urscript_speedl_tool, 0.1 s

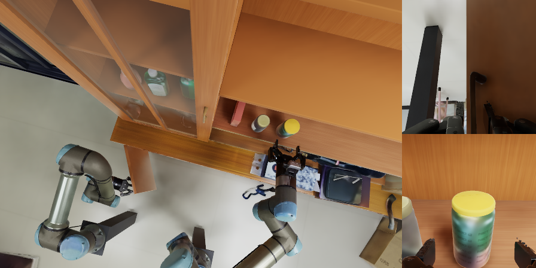R 370 1050 154, 23 43 87, 97 0 -26, 87. L -429 1726 -58, 79 53 -29, 35 -1 94, 24. Camera 1919, 0 98 18, 100 0 0

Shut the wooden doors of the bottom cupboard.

speedl(in_tool([0.000, 0.000, 0.000, 0.00, 0.00, 0.00]), a=5) # right
rq_move(0) # right
speedl(in_tool([-0.058, 0.069, 0.088, -0.27, 0.00, -0.15]), a=5) # left
rq_move(185) # left
